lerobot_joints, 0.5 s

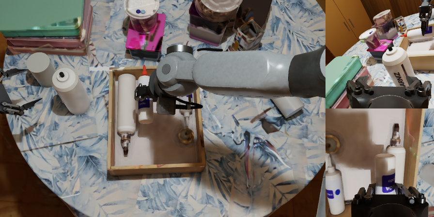R joints 40 71 -100 90 -10 10 -36, 525 30 126, 23 26 -94, 0 96 27, 43. L joints 34 -24 6 -72 -30 -20 50, 558 342 191, 53 -72 -44, -84 -38 -39, 89. Camera 111 2 1066, 38 -2 -93, -5 -100 0
{"right_j1.pos": 39.6, "right_j2.pos": 70.6, "right_j3.pos": -100.0, "right_j4.pos": 89.7, "right_j5.pos": -9.9, "right_j6.pos": 10.1, "right_j7.pos": -35.6, "right_grip.pos": 48, "left_j1.pos": 34.2, "left_j2.pos": -24.2, "left_j3.pos": 6.5, "left_j4.pos": -71.7, "left_j5.pos": -30.3, "left_j6.pos": -20.3, "left_j7.pos": 49.7, "left_grip.pos": 100}

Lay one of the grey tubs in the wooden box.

{"right_j1.pos": 38.8, "right_j2.pos": 70.1, "right_j3.pos": -98.8, "right_j4.pos": 89.7, "right_j5.pos": -10.6, "right_j6.pos": 10.1, "right_j7.pos": -36.3, "right_grip.pos": 0, "left_j1.pos": 29.2, "left_j2.pos": -38.8, "left_j3.pos": 5.9, "left_j4.pos": -42.1, "left_j5.pos": -40.1, "left_j6.pos": -15.1, "left_j7.pos": 54.7, "left_grip.pos": 100}
